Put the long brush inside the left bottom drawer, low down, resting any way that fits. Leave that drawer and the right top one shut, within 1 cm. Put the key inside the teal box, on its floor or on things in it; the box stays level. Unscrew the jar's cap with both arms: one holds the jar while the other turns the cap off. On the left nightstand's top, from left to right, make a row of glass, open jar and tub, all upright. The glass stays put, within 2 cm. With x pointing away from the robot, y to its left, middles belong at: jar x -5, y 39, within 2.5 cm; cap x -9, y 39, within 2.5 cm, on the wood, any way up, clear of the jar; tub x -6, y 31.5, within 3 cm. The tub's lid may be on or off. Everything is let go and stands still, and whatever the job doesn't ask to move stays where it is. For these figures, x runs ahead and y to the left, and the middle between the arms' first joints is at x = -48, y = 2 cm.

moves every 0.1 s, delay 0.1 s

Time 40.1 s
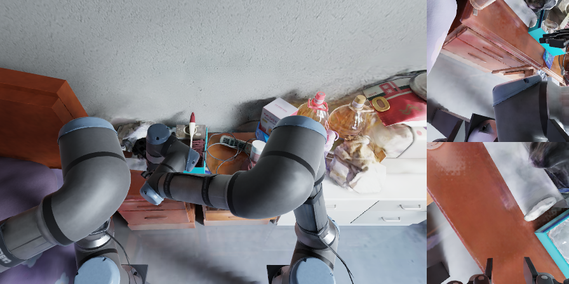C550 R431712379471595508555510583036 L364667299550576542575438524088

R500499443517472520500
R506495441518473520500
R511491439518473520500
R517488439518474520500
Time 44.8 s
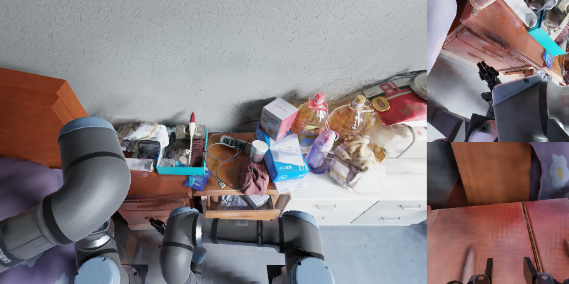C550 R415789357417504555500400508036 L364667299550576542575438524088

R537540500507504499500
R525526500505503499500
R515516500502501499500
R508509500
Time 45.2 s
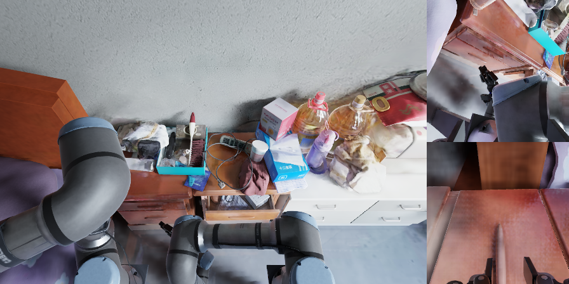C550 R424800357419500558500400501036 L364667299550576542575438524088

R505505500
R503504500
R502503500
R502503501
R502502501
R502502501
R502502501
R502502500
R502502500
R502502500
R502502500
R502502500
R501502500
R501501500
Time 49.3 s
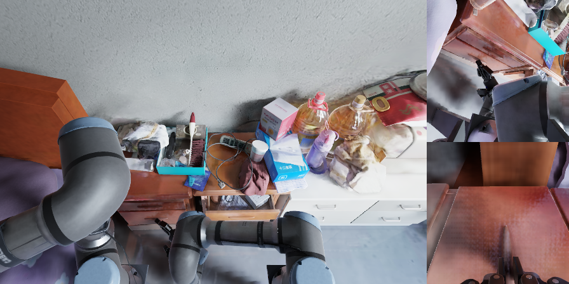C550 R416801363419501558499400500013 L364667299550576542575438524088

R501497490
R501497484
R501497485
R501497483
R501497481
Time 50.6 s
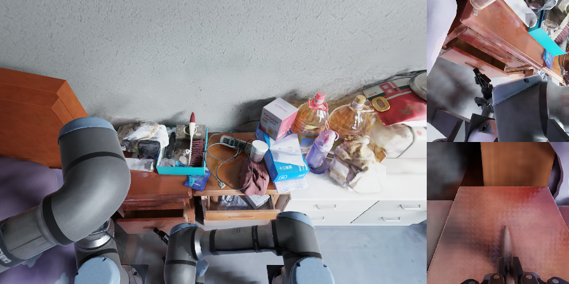C550 R416801350419501558499400500013 L364667299550576542575438524088

R501497479
R501497482
R501497481
R501497480
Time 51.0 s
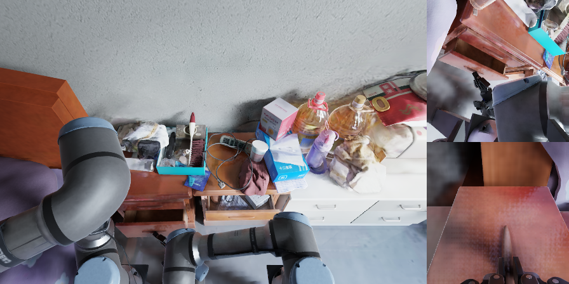C550 R416801345419501558499400500013 L364667299550576542575438524088

R501497479
R501497482
R501497481
R501497481
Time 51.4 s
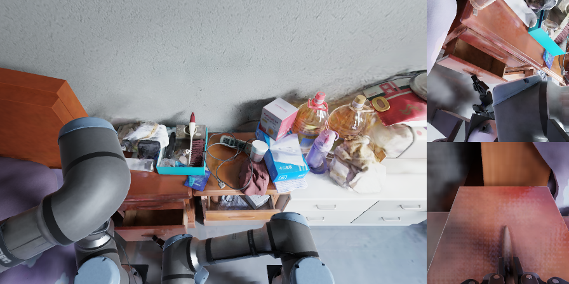C550 R416801340419501558499400499013 L364667299550576542575438524088

R501497479
R501497482
R501497481
R501497480
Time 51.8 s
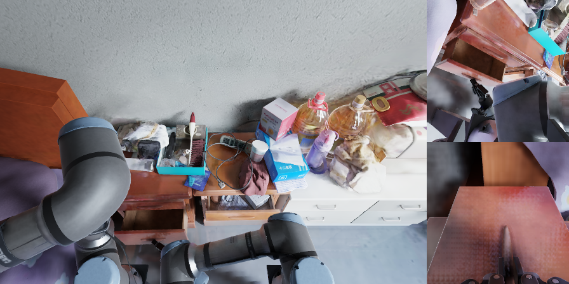C550 R416801335419501558499400499013 L364667299550576542575438524088

R501497479
R501497482
R501497481
R501497481
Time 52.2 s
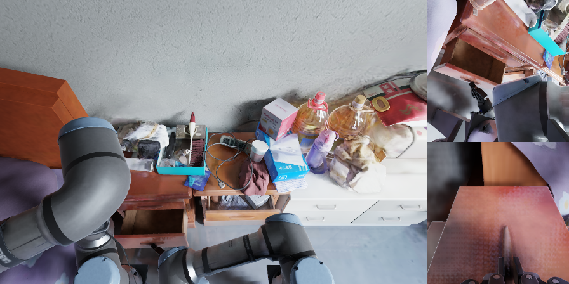C550 R416801330419501558499400499013 L364667299550576542575438524088

R501497479
R501497482
R501497481
R501497481
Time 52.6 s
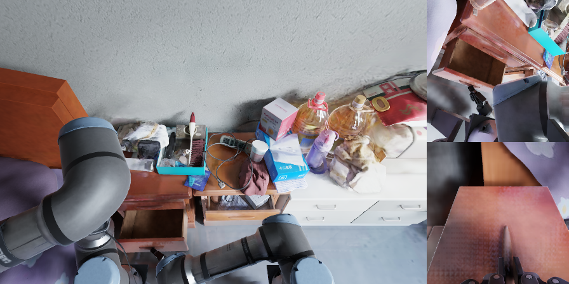C550 R416801325419501558499400499013 L364667299550576542575438524088

R501497481
R501497482
R501497483
R501497484
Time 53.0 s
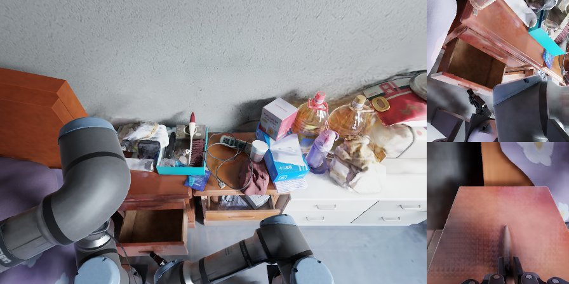C550 R417801320419501558499400499013 L364667299550576542575438524088

R501497486
R501497487
R501497489
R501497490
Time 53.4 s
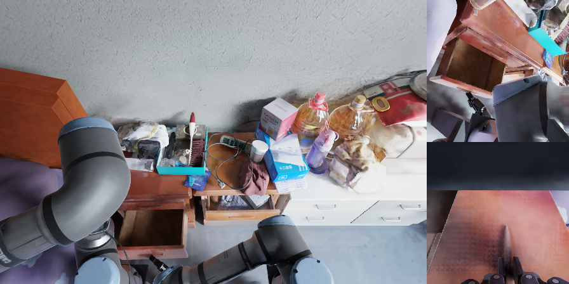C550 R417801316419501558499400499013 L364667299550576542575438524088

R501497491
R501497492
R501497493
R501497494
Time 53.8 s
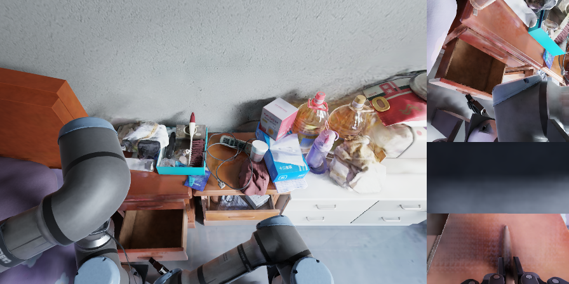C550 R417801314419501558499400499013 L364667299550576542575438524088

R501497495
R501497495
R501497496
R501497496
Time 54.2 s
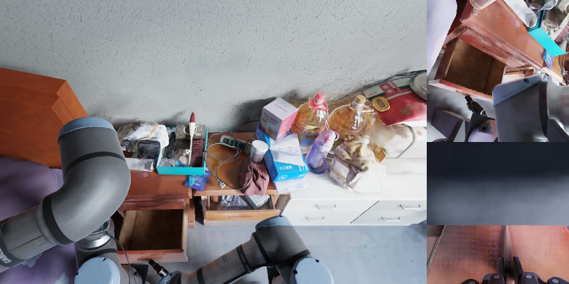C550 R417801312419501558499400499013 L364667299550576542575438524088

R501497497
R501497497
R501497497
R501497497
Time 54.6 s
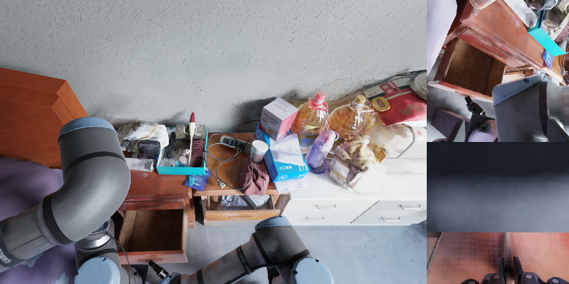C550 R417801311419501558499400499013 L364667299550576542575438524088

R501497497
R501497497
R501497497
R501497497
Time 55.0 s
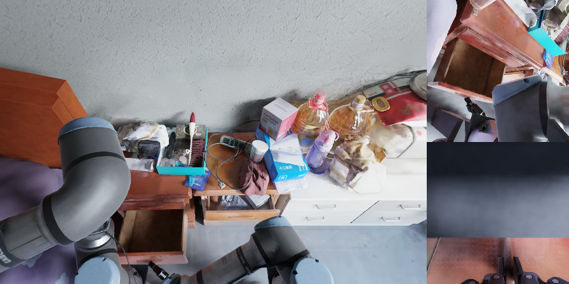C550 R417801310419501558499400499013 L364667299550576542575438524088

R501497497
R500500500500500500490
hold
R500500506
R500500511
R500500516
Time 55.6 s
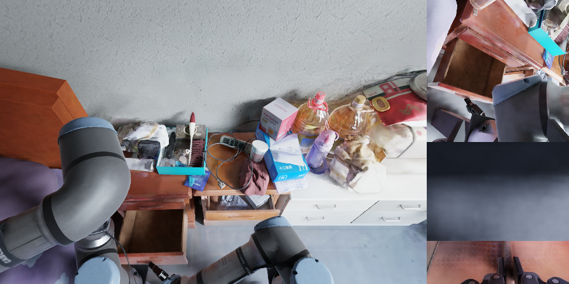C550 R417801310418501558499400499013 L364667299550576542575438524087

R500500513
R500500510
R500500506
R500500503
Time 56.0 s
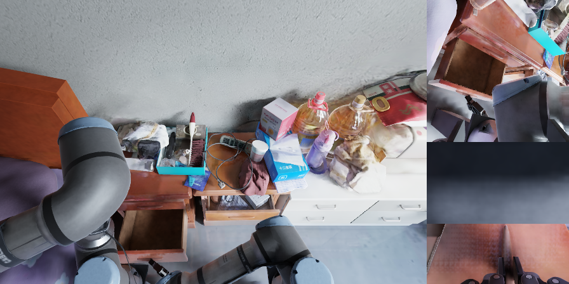C550 R417801313418501558499400499013 L364667299550576542575438524087

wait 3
R500500499
R500500496
R500500494
R500500493
R500500494
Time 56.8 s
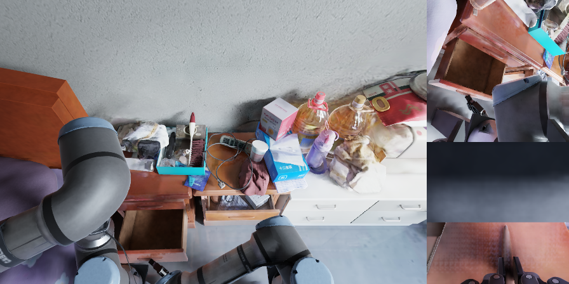C550 R417801313418501558499400499013 L364667299550576542575438524087

R500500496
R500500498
hold
R500500499500500500521
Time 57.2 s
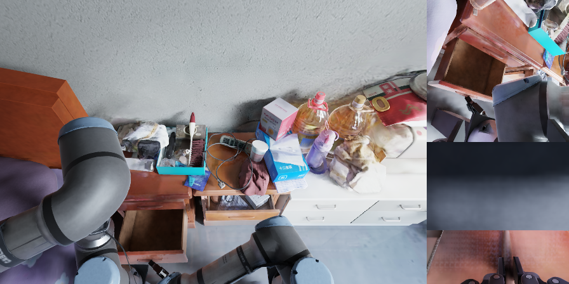C550 R417801311418501558499400499013 L364667299550576542575438524087

R500500500500500500521
R500500500500500500521
R500500500500500500521
R500500500500500500519
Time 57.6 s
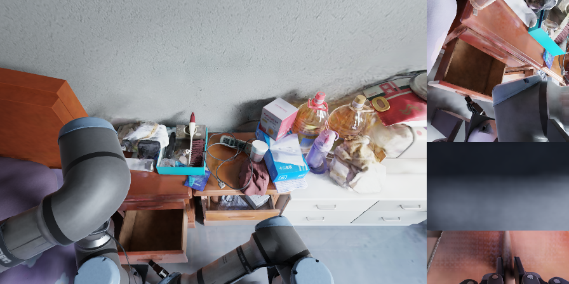C550 R417801311418501558499400499023 L364667299550576542575438524087

hold
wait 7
R504500495
R508501491500501501500
R513501487
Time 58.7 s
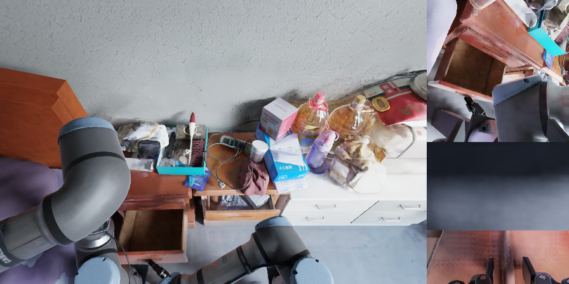C550 R417801311419501558499400499034 L364667299550576542575438524087

R512501488
R512496490496496497500
R511491492492491493500
R508488495490489492500
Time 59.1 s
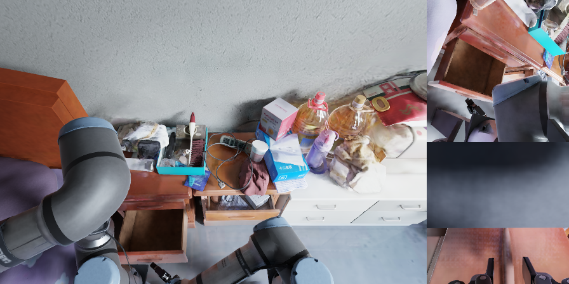C550 R420801309418501558499400500034 L364667299550576542575438524087

R507484494488486490500
R507482496486484489500
R507484496487486489500
R508483496486484488500
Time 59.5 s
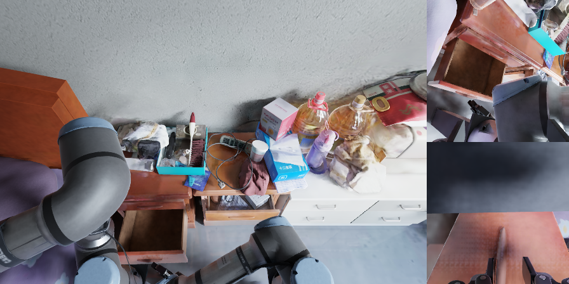C550 R422798307413513548490401508034 L364667299550576542575438524087

R508482495486484488500
R508484496487485489500
R508483495487484488500
R509482495486483488500
